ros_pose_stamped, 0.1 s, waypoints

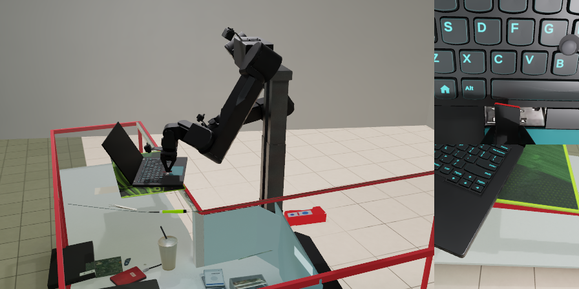R 345 -169 75, 85 11 -52, 21 -97 15, 99. L 479 62 37, 9 -1 -100, -13 -99 0, 13. Base. Camera 528 1871 807, -13 -93 -34, -99 14 0
right_pose: {position: {x: 0.3448, y: -0.1691, z: 0.0745}, orientation: {x: 0.862, y: 0.130, z: 0.490, w: 0.010}}
right_gripper: {position: 0.0994}
left_pose: {position: {x: 0.4793, y: 0.0616, z: 0.0374}, orientation: {x: 0.997, y: -0.064, z: 0.044, w: 0.004}}
left_gripper: {position: 0.0133}
base: {forward: 0.0000, left: 0.0000, turn_left: 0.000}

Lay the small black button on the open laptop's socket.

right_pose: {position: {x: 0.3452, y: -0.1692, z: 0.0743}, orientation: {x: 0.865, y: 0.128, z: 0.485, w: 0.012}}
left_pose: {position: {x: 0.4810, y: 0.0606, z: 0.0365}, orientation: {x: 0.997, y: -0.063, z: 0.043, w: 0.003}}
left_gripper: {position: 0.0089}
base: {forward: 0.0000, left: 0.0000, turn_left: 0.001}
